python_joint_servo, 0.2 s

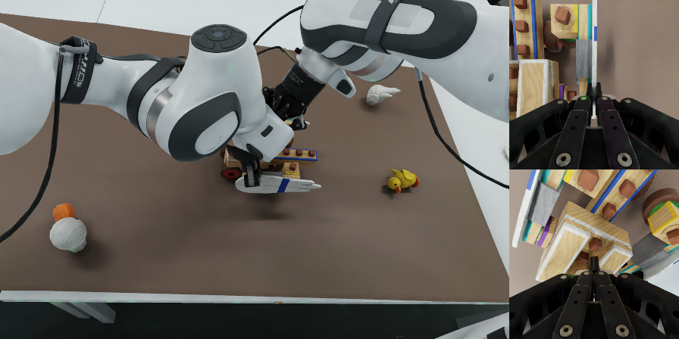R joints 24 5 -5 -117 32 111 61, 460 -114 146, -28 41 -87, -83 -56 0, 0. L joints -27 7 -29 -121 -11 141 43, 359 -95 122, -1 -29 -96, -100 -3 2, 6. Camera 8 11 714, 52 -15 -84, -2 -99 16
right.servo_j([0.423, 0.094, -0.083, -2.039, 0.560, 1.946, 1.063])
right.gripper.move(0.000)
left.servo_j([-0.478, 0.130, -0.511, -2.120, -0.185, 2.458, 0.751])
left.gripper.move(0.006)

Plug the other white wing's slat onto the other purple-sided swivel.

left.servo_j([-0.479, 0.126, -0.511, -2.127, -0.172, 2.463, 0.744])
left.gripper.move(0.000)
